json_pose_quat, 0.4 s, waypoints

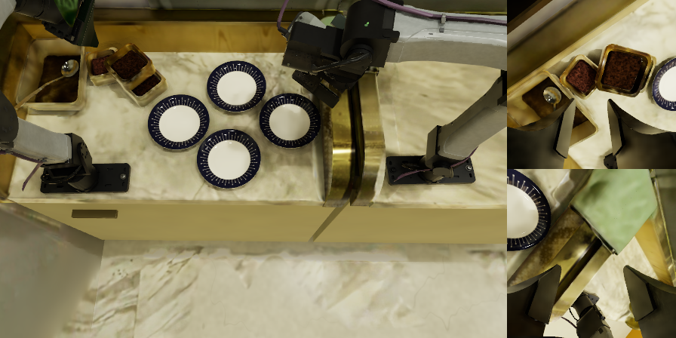R 154 -177 188, 61 -7 -79, 61 -61 51, 87. L 288 378 154, 43 -34 -84, -57 -82 4, 44. Camera -287 16 830, 35 -1 -94, -2 -100 0
{"right": {"position": [0.154, -0.177, 0.188], "rotation": [0.170, 0.854, 0.409, 0.274], "gripper": 0.087}, "left": {"position": [0.288, 0.378, 0.154], "rotation": [0.104, 0.916, -0.282, 0.266], "gripper": 0.044}}

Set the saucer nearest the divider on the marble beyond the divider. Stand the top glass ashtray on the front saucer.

{"right": {"position": [0.093, -0.102, 0.162], "rotation": [0.251, 0.761, 0.526, 0.285]}, "left": {"position": [0.292, 0.356, 0.140], "rotation": [0.129, 0.875, -0.356, 0.301], "gripper": 0.038}}
